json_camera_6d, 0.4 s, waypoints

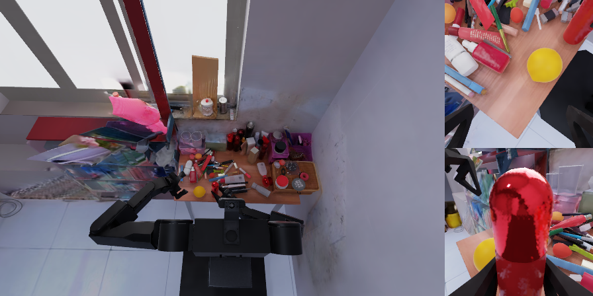R -43 250 1326, -76 -54 36, 65 -61 46, 41. L -234 219 1293, 46 17 87, 56 71 -43, 98. Camera 1352, 2 -53 -85
{"right": {"position": [-0.043, 0.250, 1.326], "rotation": [0.027, -0.582, -0.812, 0.648, -0.608, 0.458], "gripper": 0.041}, "left": {"position": [-0.234, 0.219, 1.293], "rotation": [0.689, -0.687, -0.231, 0.560, 0.707, -0.433], "gripper": 0.098}}

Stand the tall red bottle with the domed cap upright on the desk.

{"right": {"position": [-0.042, 0.247, 1.326], "rotation": [0.027, -0.573, -0.819, 0.651, -0.612, 0.450], "gripper": 0.018}, "left": {"position": [-0.234, 0.219, 1.293], "rotation": [0.689, -0.687, -0.232, 0.559, 0.707, -0.434], "gripper": 0.099}}
